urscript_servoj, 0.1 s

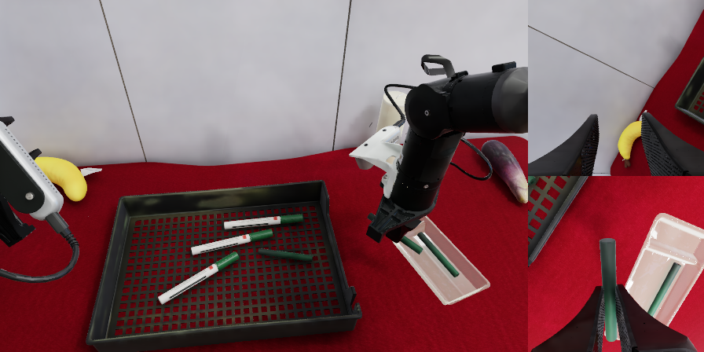R joints 15 110 -71 -3 54 -21, 350 -204 97, 5 2 -100, 65 -76 1, 8. L joints -10 59 -35 26 1 34, 337 249 312, 92 -18 -34, -38 -47 -79, 34. Camera -16 6 570, 73 -4 -69, -8 -100 -3
servoj([0.2684, 1.9167, -1.2433, -0.0574, 0.9350, -0.3618]) # right
rq_move(234) # right
servoj([-0.1789, 1.0340, -0.6169, 0.4452, 0.0199, 0.5888]) # left
rq_move(168) # left

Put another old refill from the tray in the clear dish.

servoj([0.1761, 1.8737, -1.2086, -0.0562, 0.9280, -0.3151]) # right
rq_move(255) # right
